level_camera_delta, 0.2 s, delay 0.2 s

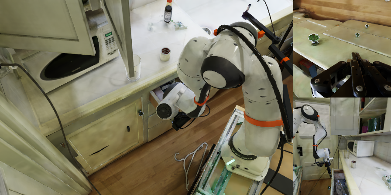R 172 1150 644, 29 81 51, -70 54 -46, 0. Camera 1011, 0 85 52, 100 0 0

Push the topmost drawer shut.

R453494619520491507501
